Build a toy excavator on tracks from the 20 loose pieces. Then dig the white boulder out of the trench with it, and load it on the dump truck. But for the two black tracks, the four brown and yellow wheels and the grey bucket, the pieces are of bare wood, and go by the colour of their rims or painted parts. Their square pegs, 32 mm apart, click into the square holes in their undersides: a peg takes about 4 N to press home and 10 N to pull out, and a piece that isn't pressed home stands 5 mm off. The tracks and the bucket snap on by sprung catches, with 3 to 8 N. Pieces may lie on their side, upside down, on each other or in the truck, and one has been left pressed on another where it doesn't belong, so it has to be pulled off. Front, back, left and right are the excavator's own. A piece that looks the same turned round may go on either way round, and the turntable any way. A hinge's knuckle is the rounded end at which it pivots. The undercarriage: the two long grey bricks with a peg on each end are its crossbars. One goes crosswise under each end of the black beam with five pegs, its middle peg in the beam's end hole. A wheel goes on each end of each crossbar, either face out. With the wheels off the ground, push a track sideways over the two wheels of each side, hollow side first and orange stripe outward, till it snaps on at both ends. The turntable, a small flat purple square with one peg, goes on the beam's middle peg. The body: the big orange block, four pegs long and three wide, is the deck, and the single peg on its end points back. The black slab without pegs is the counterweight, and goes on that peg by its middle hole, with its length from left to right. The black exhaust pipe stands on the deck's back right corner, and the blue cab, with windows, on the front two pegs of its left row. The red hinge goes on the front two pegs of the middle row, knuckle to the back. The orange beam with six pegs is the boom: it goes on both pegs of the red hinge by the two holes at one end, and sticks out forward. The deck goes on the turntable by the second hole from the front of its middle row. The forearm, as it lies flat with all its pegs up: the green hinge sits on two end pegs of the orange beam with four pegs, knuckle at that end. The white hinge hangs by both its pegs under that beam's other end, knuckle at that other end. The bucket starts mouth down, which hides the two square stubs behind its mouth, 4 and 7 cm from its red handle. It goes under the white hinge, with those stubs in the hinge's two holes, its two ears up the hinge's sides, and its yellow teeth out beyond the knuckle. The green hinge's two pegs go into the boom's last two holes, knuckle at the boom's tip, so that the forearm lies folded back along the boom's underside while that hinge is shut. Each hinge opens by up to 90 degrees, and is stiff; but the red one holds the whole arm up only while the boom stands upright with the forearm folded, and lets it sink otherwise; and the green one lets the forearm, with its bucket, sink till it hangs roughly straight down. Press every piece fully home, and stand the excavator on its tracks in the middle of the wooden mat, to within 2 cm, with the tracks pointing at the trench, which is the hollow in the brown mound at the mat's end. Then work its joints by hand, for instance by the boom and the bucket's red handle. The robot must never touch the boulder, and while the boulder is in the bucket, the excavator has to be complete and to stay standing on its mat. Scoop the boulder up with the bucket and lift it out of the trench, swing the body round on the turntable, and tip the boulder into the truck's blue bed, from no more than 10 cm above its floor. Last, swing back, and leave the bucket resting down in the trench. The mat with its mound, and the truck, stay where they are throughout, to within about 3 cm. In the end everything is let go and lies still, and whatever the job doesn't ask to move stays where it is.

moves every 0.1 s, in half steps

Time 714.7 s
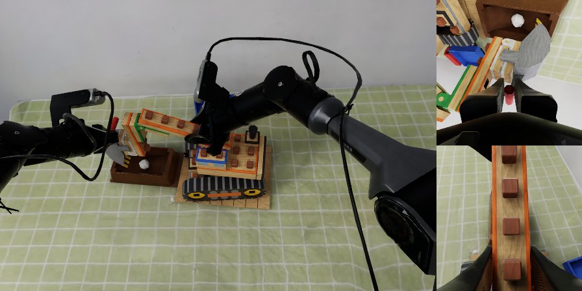C557 R479637346424564511513499599031 L437640348532574559406529515012

L478516506
R504498503 L476520505
R503496501 L476522505
R503496501 L478524504
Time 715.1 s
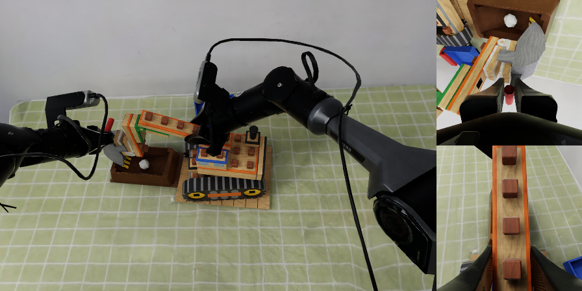C557 R479638346424564511513499599031 L434642348532574559406529515012

R503494501 L478524504
R503494501 L478526504
R501494502 L479526503
R501494502 L481528502
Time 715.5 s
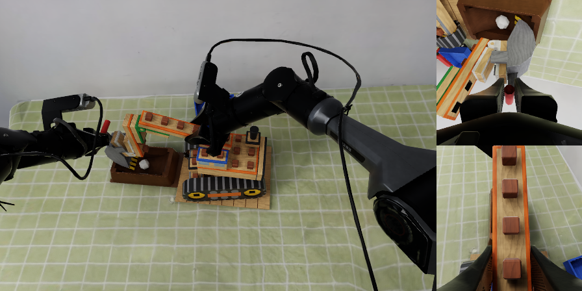C557 R479638346424564511513499599031 L431644349532573560406529515012

R501494502 L481528502
R500494500 L483530501
R501494502 L482532500
R500494500 L483534501
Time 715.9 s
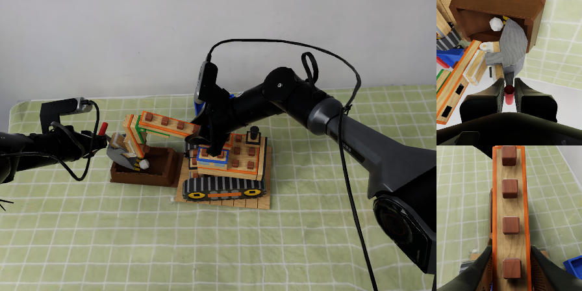C557 R479638346424564511513499599031 L429647349533573560406530516012

R500494500 L483536501
R500494500 L485538500
R500494500 L487538500
R500494500 L487538500
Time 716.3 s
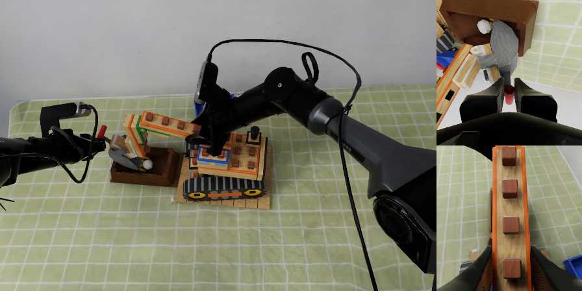C557 R479638347424564511514500599031 L427650350533573560406529516012

R500494500 L488540497
R500494500 L489542496
R497494499 L492542497
R497494499 L496544495496498500500
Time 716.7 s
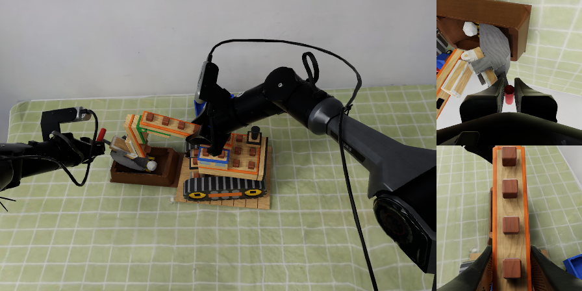C557 R479638347424564511514500599031 L425654351532573561405528516012

R497494499 L497544495495498498500
R497494499 L500544496495498498500
R497494499 L502544495493500499500
R497494499 L504544494493500499500
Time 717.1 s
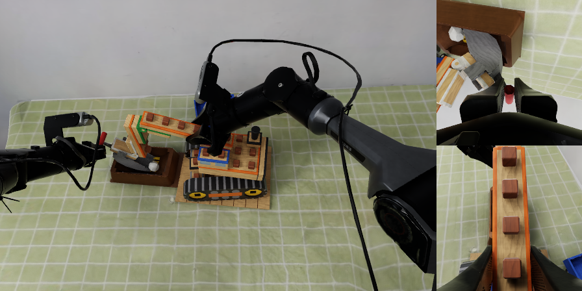C557 R479638347424564511514500599031 L424658351531573561405527515012

R497494499 L507544492495500498500
R497496499 L507542492495500498500
R497496499 L509538491494500496500
R497496499 L510532493494500496500
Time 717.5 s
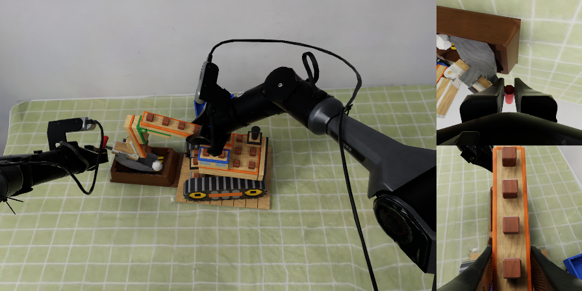C557 R479638347424564511514500599031 L423662351530573562405527515012

R498496501 L510528493494500496500
R499496498 L512522492494500496500
R500494500 L512518492494500496500
R500492500 L514512491494500496500
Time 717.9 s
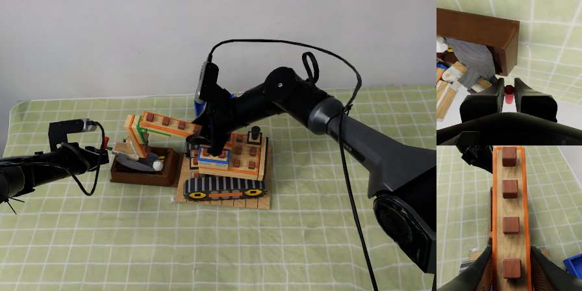C557 R479638347424564511514500599031 L423663351530573562405527514012

R502492499 L515508491494500496500
R504488498 L520502491494500496500
R506484499 L524496489494500496500
R508482498 L526490490494502496500
